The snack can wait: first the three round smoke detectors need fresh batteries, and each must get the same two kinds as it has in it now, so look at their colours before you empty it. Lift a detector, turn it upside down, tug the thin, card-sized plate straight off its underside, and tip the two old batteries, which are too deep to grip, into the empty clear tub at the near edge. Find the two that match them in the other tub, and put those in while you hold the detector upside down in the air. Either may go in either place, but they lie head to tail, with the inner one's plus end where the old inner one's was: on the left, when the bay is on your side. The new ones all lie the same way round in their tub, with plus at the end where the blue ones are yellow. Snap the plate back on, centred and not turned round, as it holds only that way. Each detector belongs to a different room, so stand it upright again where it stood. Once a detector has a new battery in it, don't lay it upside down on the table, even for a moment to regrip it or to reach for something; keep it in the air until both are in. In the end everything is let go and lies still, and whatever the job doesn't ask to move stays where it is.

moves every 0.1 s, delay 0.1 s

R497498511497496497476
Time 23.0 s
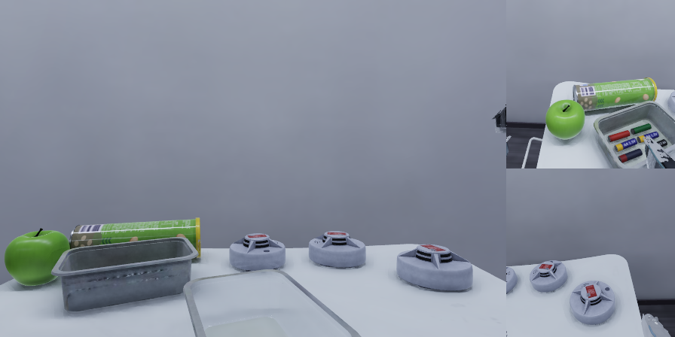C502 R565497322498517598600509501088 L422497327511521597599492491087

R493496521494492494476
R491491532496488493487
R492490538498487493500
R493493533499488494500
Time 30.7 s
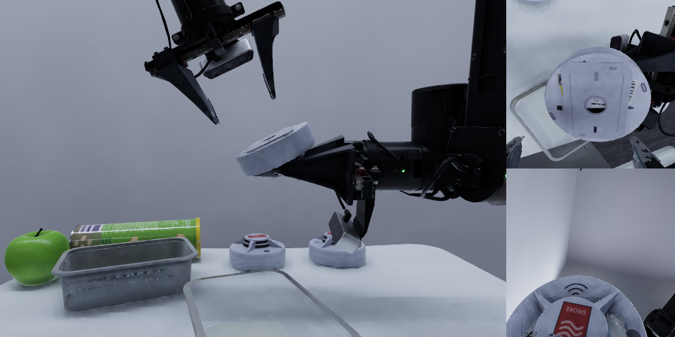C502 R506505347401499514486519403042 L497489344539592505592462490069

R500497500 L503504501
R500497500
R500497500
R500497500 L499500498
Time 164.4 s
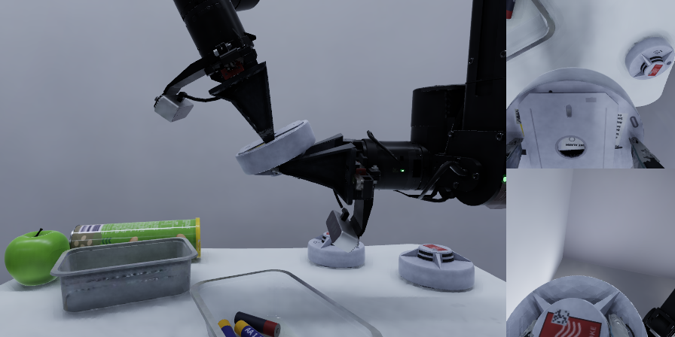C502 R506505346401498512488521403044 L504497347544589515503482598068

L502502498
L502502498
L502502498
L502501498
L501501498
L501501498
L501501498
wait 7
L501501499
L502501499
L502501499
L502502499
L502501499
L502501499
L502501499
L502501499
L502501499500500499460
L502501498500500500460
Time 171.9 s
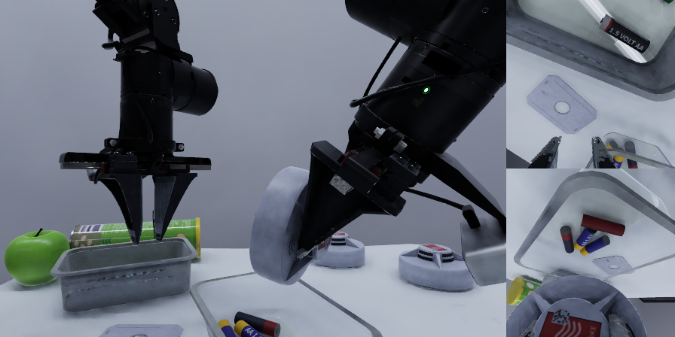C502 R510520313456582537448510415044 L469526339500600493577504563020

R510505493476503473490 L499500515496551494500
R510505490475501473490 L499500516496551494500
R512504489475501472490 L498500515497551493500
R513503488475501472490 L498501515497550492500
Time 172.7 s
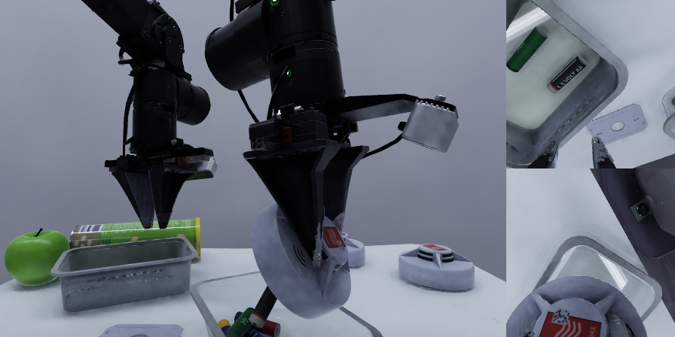C502 R512521311511599489447497415044 L466525353503599484584489447020

R506500494496501496490 L496507511498546489500
R505500495497501497490 L497511509499542489500
R505500495497501497490 L500516505499527492500
R505500495497501497490 L502520502499514495500
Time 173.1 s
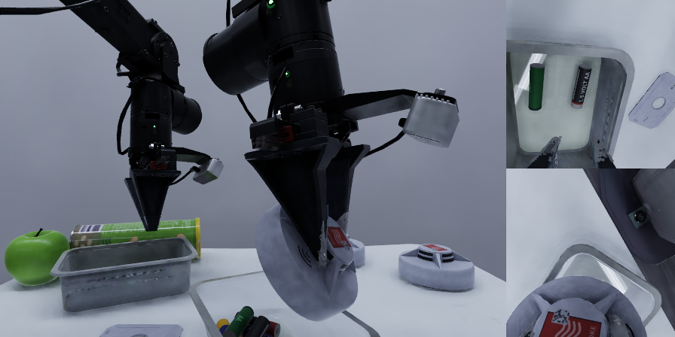C502 R513521311514598487447496415044 L462528357504598480543480412020

R504500496498501498490 L505514501500505497500
R502500498 L505507501500502497500
L504502500
L504501499
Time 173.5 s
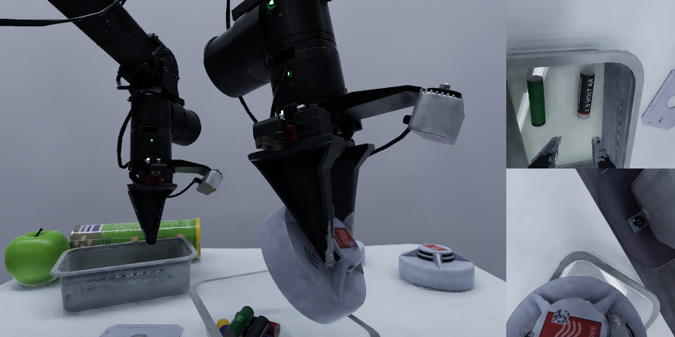C502 R514521310515598486446496416044 L462532358504598479535479409020

L504500500
L504500500
L503500500
hold
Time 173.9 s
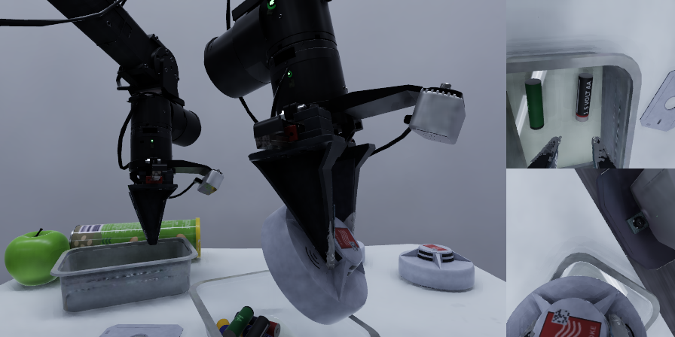C502 R514521310516598485446496416044 L463532358505598479535478409020

hold
hold
hold
R499499501505500505490 L501508498500502500500
R498499501510500511490 L502515497500504500500
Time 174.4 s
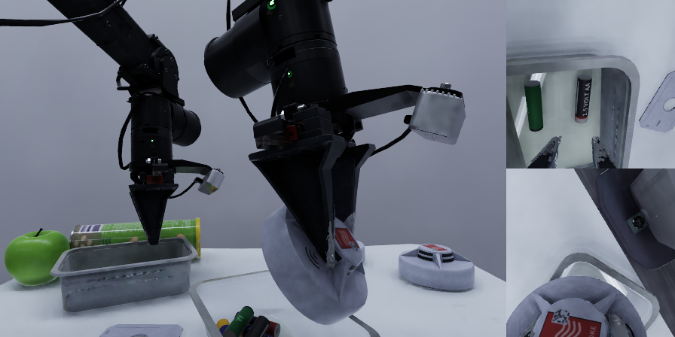C502 R514521309515598486446496416044 L463532358506598479534478409020

R495495505520500522490 L503526494500506499500
R491494508527500530490 L504533493501508499500
R487492512531500534490 L504529495501506499500
R485490514532499535490 L504520498501504499500
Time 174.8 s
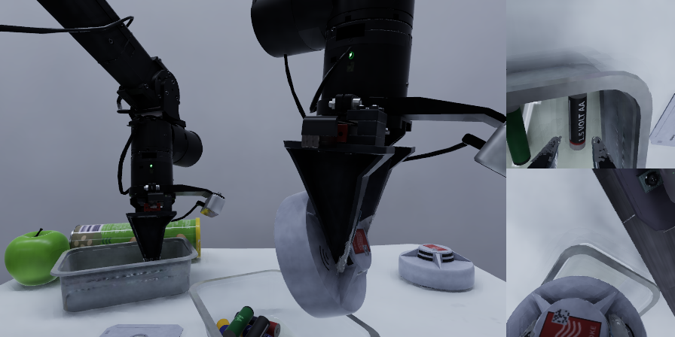C502 R516521308489599510445502416044 L464542355506597478528477407020

R483486522530495536490 L502512500
R482481530528492537490 L501510498
R480475540524485536490 L501506498
R479471545522480535490 L501503499
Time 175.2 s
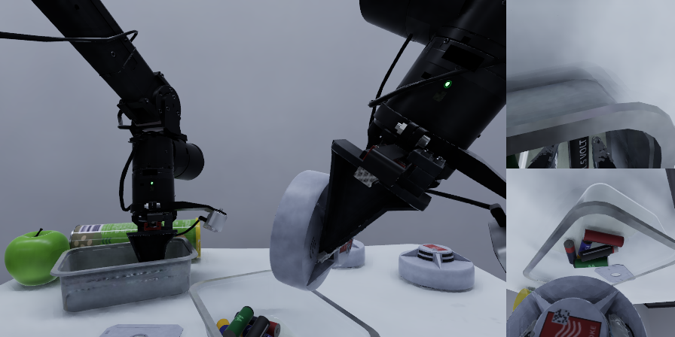C502 R514520312455582536446507416044 L464546355506598479525478406020

R479468548523476536490
R481467547524474537490
R482464546526473538490
R484461546527473538490
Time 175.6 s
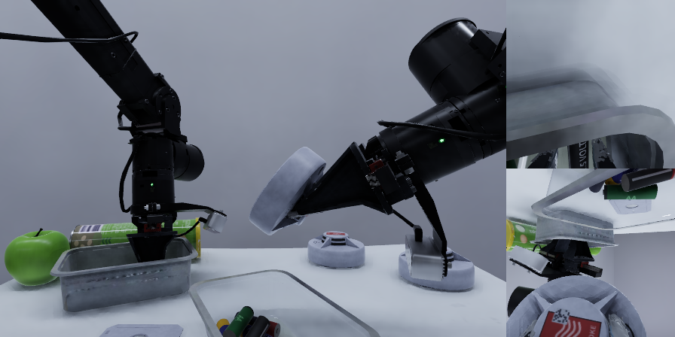C502 R510516330419547534463503407044 L464547355506598479525478406020

R488465535524478531490 L501501499500500500480
R491470523520482525490 L501501499500500500480
R495478509513489514490 L500500499500500500487
R499485500508495506490 L500500499500500500487
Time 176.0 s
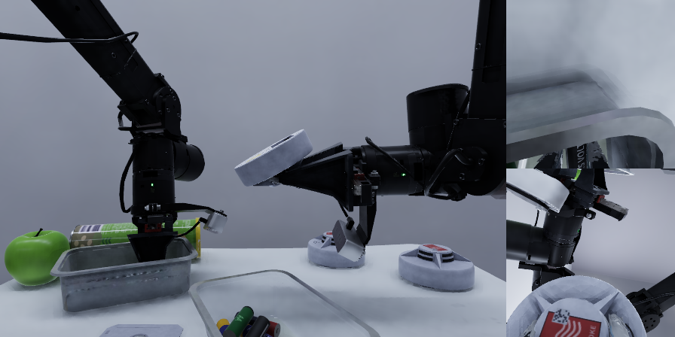C502 R506507347401502515485516402044 L464547355506598479525478406013

R500490498505498502490 L500500499500500500487
R500494499504500501490
R500495499504500501490
R500495499504500501490
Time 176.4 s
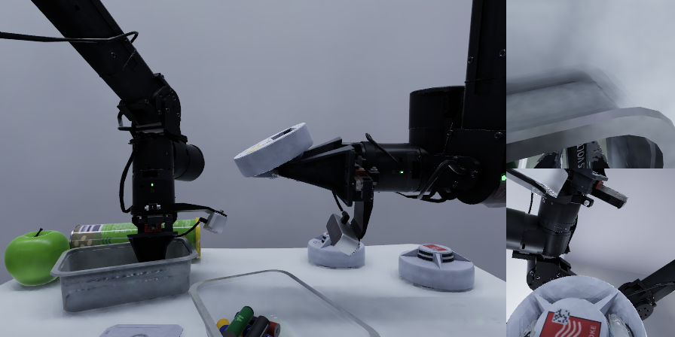C502 R506505346401499512488518402044 L464547355506598479525478406013

R500496499503500501490
R500498499
hold
hold
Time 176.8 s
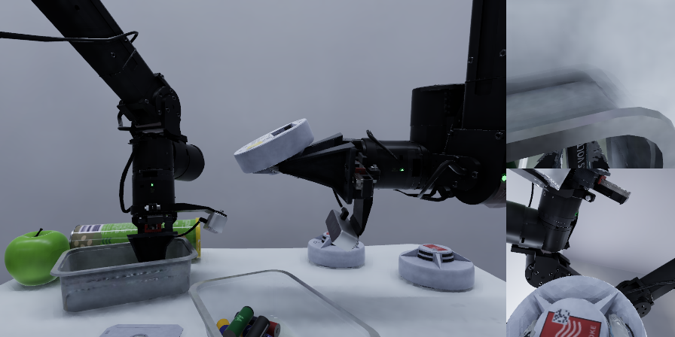C502 R506504346401498512488521403044 L464547355506598479525478406013

hold
L500490501
L500480501
L499464504
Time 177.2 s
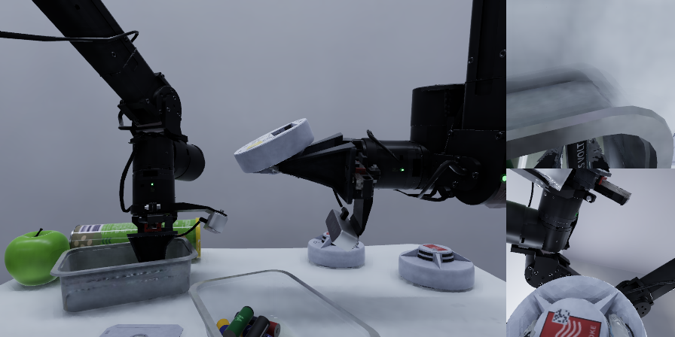C502 R506504346401498512488521403044 L465546354506597478525477406013

L498451507
L505445506505488499490
L510445503507477498490
L520445502510465495490
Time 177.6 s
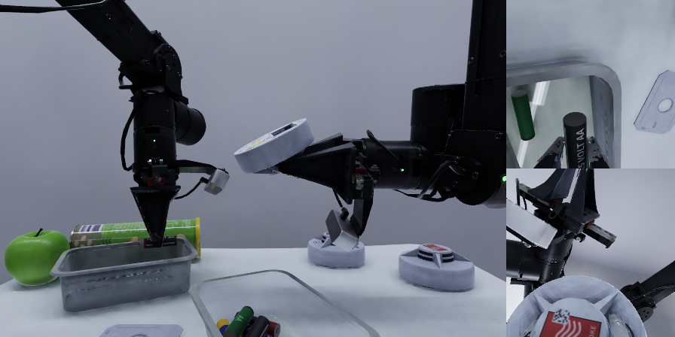C502 R506504346401498512488521403044 L465532355507598480528479406013

L525446500511457492490
L526446499511453488490
L526445498510452485490
L523446496507453481490
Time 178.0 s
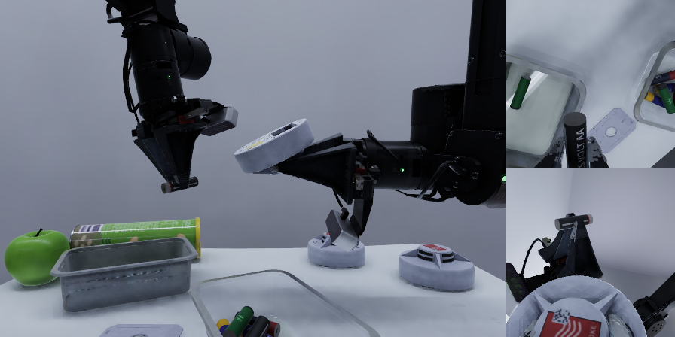C502 R506504346401498512488521403044 L476510353521598502572486432013

L521447494505455479490
L520449493502459477490
L521451492501462476490
L529469493500473482490
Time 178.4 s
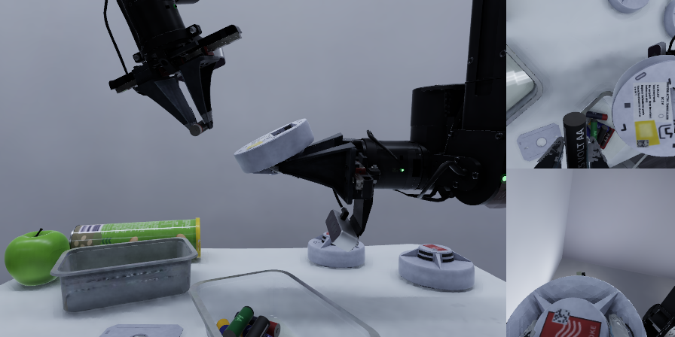C502 R506504346401498512488521403044 L485492348538590522591468476013

L538484496501483489490
L541499500501491495490
L540505503502495498490
L526505507503496499490
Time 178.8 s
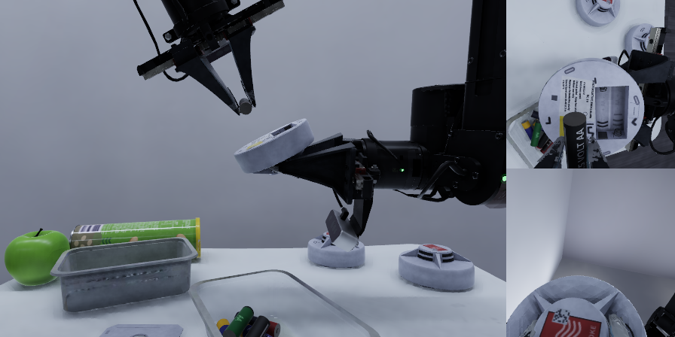C502 R506504346401498512488521403044 L499489343544586526590457492013

L514504509504497499490
L505498511504497498490
L501495511504497499490
L500495509503497499490
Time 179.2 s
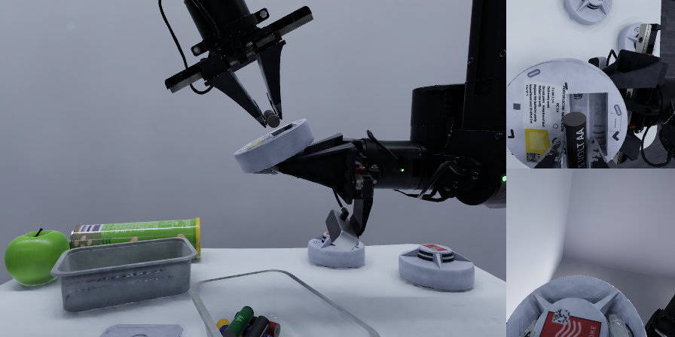C502 R506504346401498512488521403044 L505492343544586527590456493013

L499495508503498499490
L500494508503498499490
L500494508503498499490
L499495507503498499490
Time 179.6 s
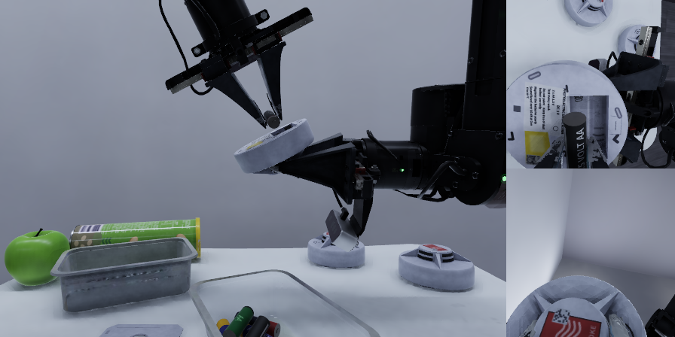C502 R506504346401498512488521403044 L505492343544585528590456494013

L499497504
L500498502
hold
hold
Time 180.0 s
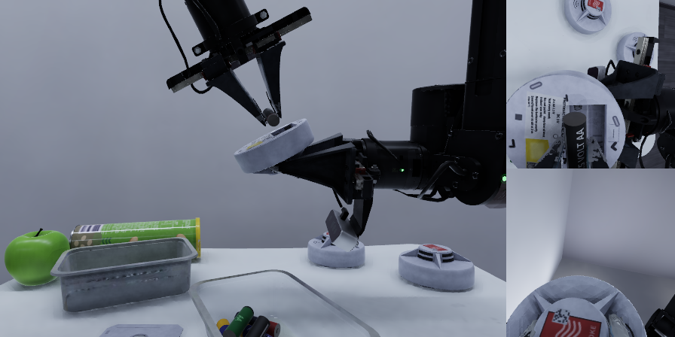C502 R506504346401498512488521403044 L505492345544585531589456494013

L501502502499500500490
L503505503499499500490
L503506502
L503507501
L503507501
L503508498
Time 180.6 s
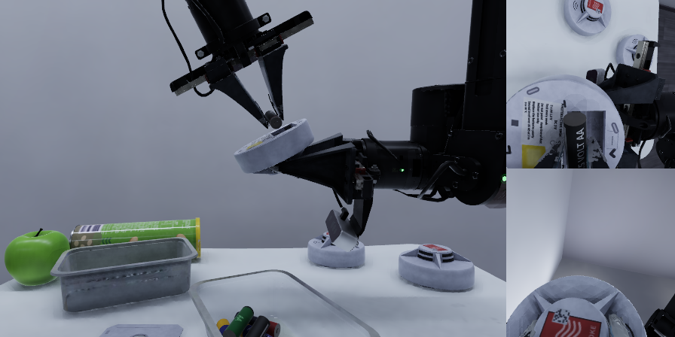C502 R506504346401498512488521403044 L506493346544584531589455495013

L502507496
L502505495497501501490
L501503496495502501490
L500503497493504501490
